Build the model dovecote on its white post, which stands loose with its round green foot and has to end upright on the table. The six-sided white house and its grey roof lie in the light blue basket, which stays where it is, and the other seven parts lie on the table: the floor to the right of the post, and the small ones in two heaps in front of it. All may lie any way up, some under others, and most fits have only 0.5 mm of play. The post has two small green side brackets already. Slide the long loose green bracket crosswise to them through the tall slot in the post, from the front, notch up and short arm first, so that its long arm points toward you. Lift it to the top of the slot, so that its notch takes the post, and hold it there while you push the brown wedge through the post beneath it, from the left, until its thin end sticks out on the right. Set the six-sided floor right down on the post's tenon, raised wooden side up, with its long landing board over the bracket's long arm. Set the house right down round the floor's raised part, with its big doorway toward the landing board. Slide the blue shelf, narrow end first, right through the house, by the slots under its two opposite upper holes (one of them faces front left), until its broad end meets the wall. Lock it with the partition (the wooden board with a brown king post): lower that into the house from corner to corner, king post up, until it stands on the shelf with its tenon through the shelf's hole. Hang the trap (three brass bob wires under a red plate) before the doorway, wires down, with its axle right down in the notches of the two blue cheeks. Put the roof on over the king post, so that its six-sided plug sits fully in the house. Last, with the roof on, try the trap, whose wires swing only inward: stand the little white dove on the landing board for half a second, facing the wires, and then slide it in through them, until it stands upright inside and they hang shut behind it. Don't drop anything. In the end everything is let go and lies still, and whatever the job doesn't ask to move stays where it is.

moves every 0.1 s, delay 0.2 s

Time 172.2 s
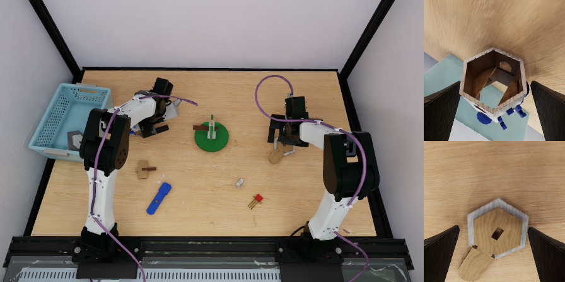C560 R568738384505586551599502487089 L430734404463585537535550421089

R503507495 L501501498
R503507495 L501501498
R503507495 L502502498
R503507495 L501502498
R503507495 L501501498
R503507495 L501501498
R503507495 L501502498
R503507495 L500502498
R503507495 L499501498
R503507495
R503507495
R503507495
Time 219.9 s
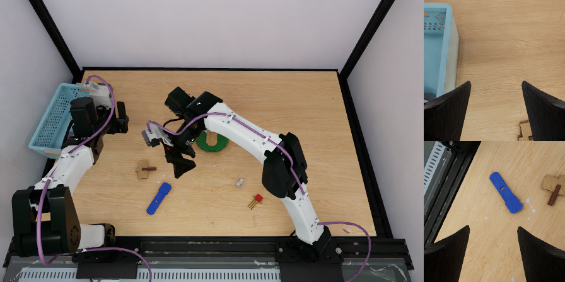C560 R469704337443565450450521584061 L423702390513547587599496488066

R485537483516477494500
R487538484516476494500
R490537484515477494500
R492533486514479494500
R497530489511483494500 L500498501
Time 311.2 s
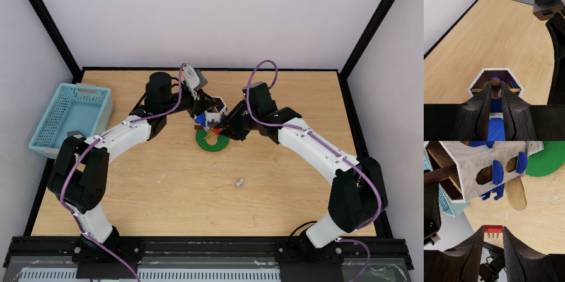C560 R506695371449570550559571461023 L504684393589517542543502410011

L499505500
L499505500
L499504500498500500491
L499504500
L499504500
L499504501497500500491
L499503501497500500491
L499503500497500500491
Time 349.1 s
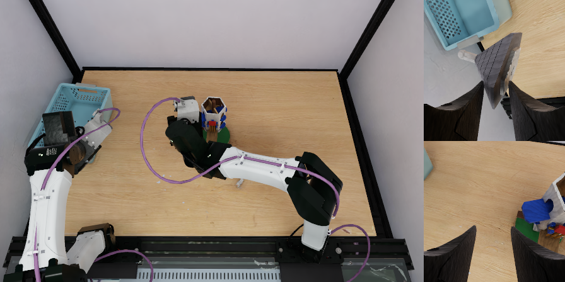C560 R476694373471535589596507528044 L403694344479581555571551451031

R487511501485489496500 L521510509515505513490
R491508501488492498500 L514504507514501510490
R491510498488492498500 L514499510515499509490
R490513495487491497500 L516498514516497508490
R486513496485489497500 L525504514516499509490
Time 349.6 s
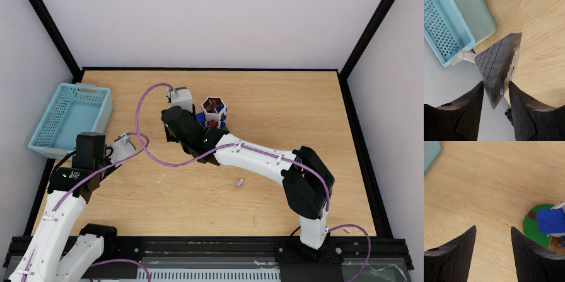C560 R472696375464547580593508537044 L412701343480576562558560445031

R490511497488492498500 L518502512514498506490
R490515495486490497500 L517499514515496506490
R488518493484488497500 L519496517517495505490
R487515493486490498500 L517496516515495505490
R487518492484489498500 L525498517515497504490
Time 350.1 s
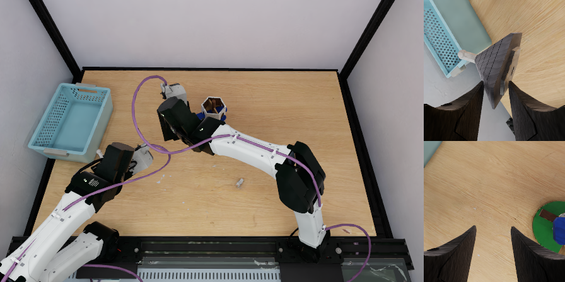C560 R468699375457557570589512545044 L422707344480572567549567443031

R488522489483488497500 L525497519516496504490
R487517489484489498500 L522495518516496503490
R489517489486490498500 L529495519516498503490
R493517487486491497500 L530494521517498503490
R494513488488492498500 L531493521517498503490
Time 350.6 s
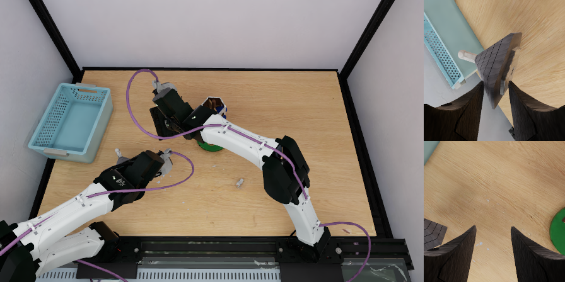C560 R462704375450568553583520552044 L434712347480568570539571442031

R494511490490493499500 L536491524517499502490
R496511491491494499500 L538487527518499501490
R497509492493495498500 L538482528518499500490
R498505495495496499500 L538480528518500499490
R500503496497497499500 L533478525518499498490
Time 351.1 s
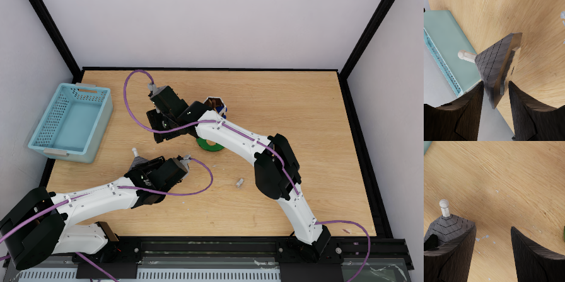C560 R458709372447575539579527555044 L448719351479564574528576442031

R502501496 L529478523517499498490
R502500498 L526479521516499499490
R502499499 L518478518514498499490
R502500499 L513481516514497499490
R502499499 L510483514513497499490
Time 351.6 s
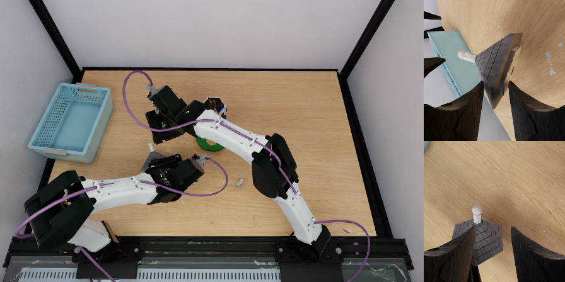C560 R458710371446576537578528556044 L457720355482560578526579445031

L509485514513497500490
L510486513512498500490
L509486513512498500490
R500498501 L509486513512498500490
R499498500 L509486512512498500490
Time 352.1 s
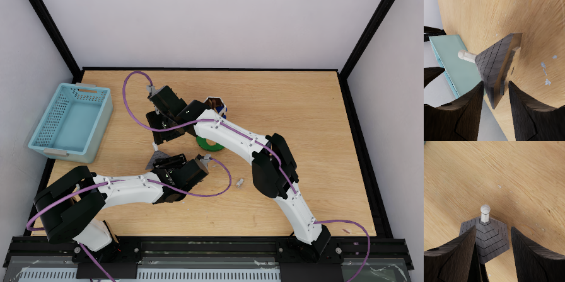C560 R459710371447577536578528557044 L459722356482559579526580446031

L507484511512497500490
R499498500 L505481510512497500490
L504480510511497500490
L504480510511497500490
L503480510511497500490
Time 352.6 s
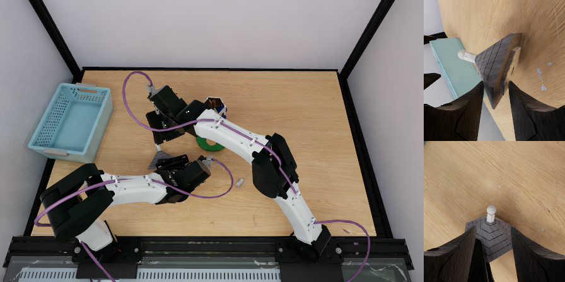C560 R459710371447577536578528557044 L461724357483558580525581447031

L503480510511497500490
L503481509510497500490
L501484507508498500490
L499489505506498501490
L497494502503499501490
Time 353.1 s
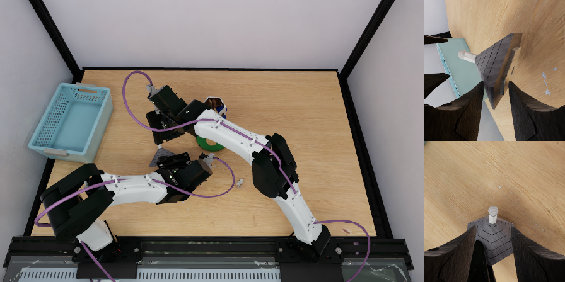C560 R459710371447577536578528557044 L462721358483554583526583452031

L497497500
L498500499
hold
hold
hold
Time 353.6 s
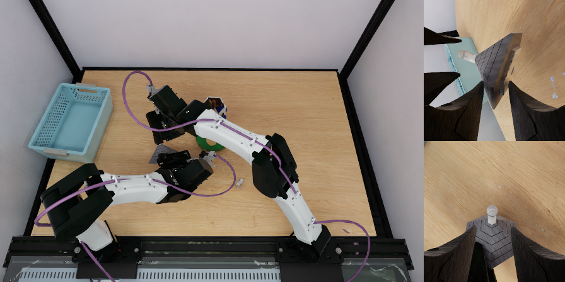C560 R459710371447577536578528557044 L462718360481550585526586456031

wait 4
L499501499
L499502499
L499503499
L499503499
L499503499
L499502499
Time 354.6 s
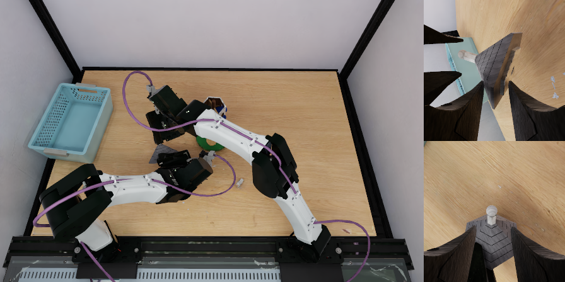C560 R459710371447577536578528557044 L462718359481549585527586456031

hold
hold
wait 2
R496504500500500501492
R493508500500500501492
R490511500500500502494
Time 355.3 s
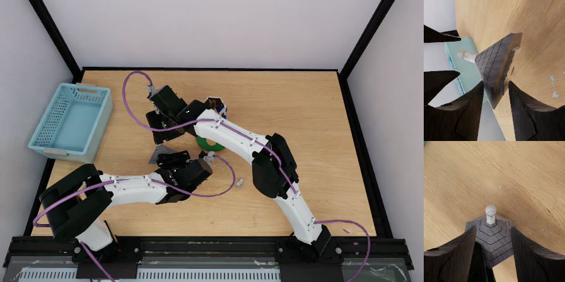C560 R459710371447577536578528557043 L462719359481550585526586455031

R489513500
R489516499
R491519499499500501500
R491522499
R491524498499500500494
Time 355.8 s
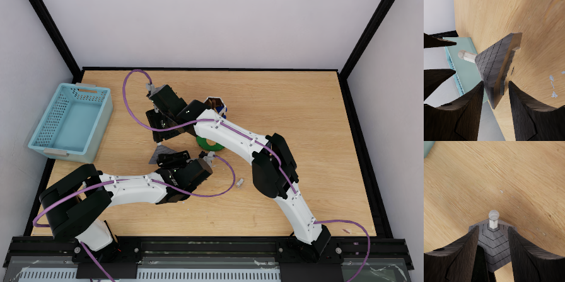C560 R457709372445574537577529557037 L462719359482550585526585455031

R492527497498500499494
R494528496498500498495
R496528494497500498500
R497526494497500497500
R498525493497500497500
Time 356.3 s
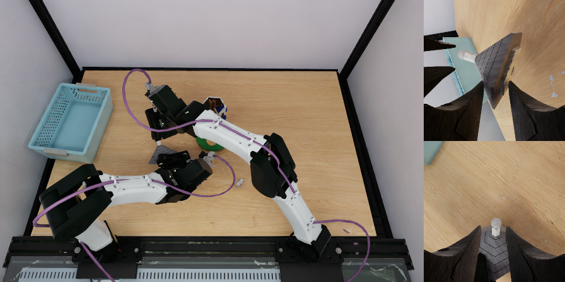C560 R455709373443572539576530557031 L462719359482550585526585455031

R498523493497500497500
R498523494497500497500
R499522494497500497500
R500517496498500498500
R501508499
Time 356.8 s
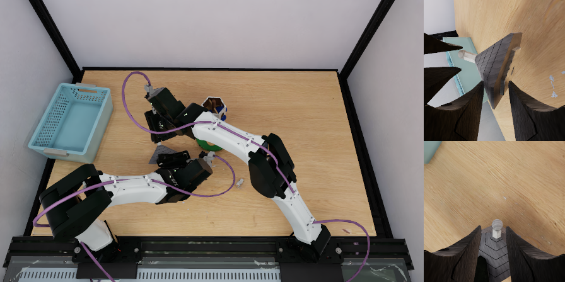C560 R454712372443573538576530557031 L462719359482550585526585455031

hold
R499494503
R499494502
R500495502
R501495501
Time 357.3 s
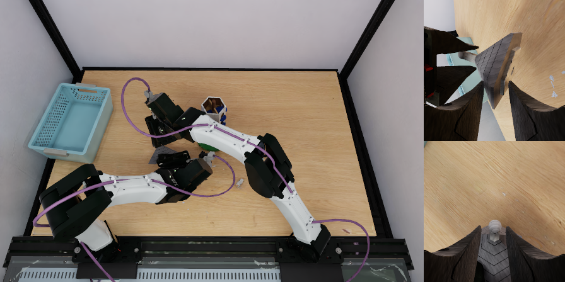C560 R454717371444574537577530556031 L462719359481550584526585455031

R501496501
R501496501
R500496500
R500496500
R500496500
R501496500
R500496500
R500496500
R500496500
R501497500
R500497500
R500497500
R501496500500500500495
R503496500500500500495
R504495501500500500491
R505494500500500500494
R504495499
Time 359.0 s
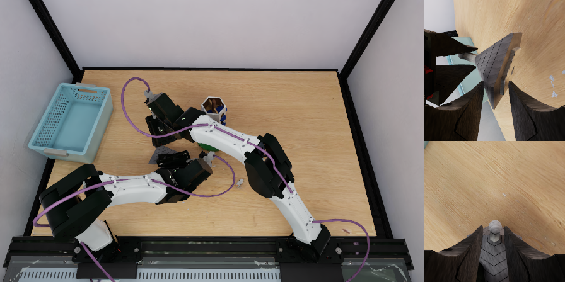C560 R454717371444574537577530556026 L462719359481550584526585455031

R504496499
R504498499
R504498499
R504498499
R504499499
R503500499
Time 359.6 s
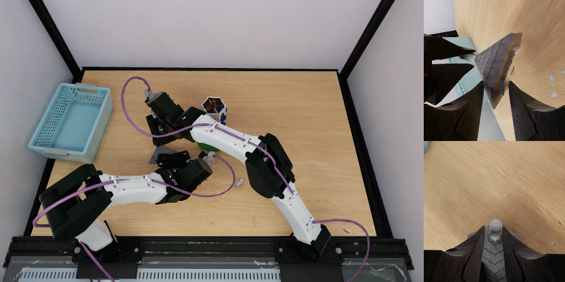C560 R454715371444574537577530557021 L462719359481550585526585455031

R502502500
R502503500
R502504500
R501503500
R501503501
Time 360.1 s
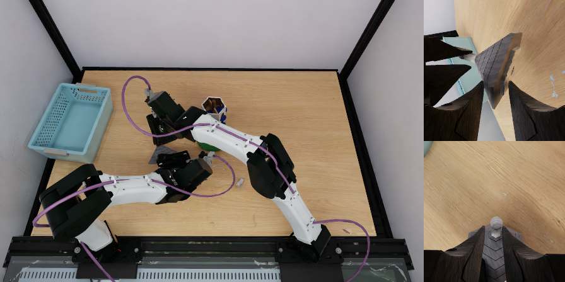C560 R455715371444574537577530557021 L462719359481550585526585455031

R501503501
R501502501
R500502501
R500502501
R500502501
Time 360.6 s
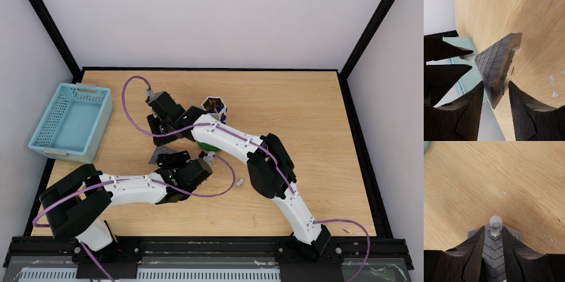C560 R455715371444574537577530556021 L462719359481550585526585455031

R500502500
R500502501
R500503501
R500503501
R500503501
R500504501
R500504501
R500504501
R500504500
R500504500
R500503500
hold
R498500501
R498500501
hold
